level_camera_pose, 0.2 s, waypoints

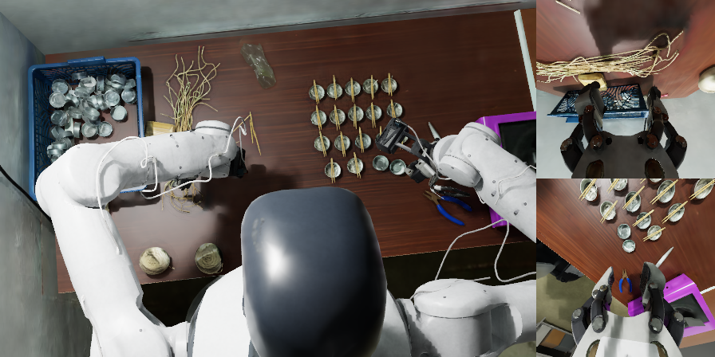R 319 1424 286, -22 97 14, 56 0 83, 46. L -201 1492 286, -37 93 3, -9 0 -100, 75. Camera 1562, 0 99 17, 100 0 0
R580856322478597514556500583046 L450873322463593503491500400075

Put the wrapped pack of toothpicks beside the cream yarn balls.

R580856322479597514556500583046 L447874329462592503491500400075
